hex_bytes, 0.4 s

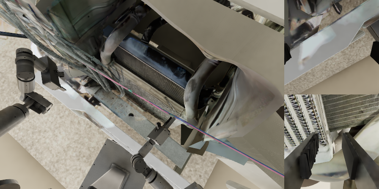R 174 836 129, 69 4 73, 20 -97 -14, 28. L -498 822 356, 2 100 -2, 34 -2 -94, 96. Camera 1118, 0 95 32, 100 0 0

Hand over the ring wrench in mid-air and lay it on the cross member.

7D37F68127D48886FBB7D800800800800800800000
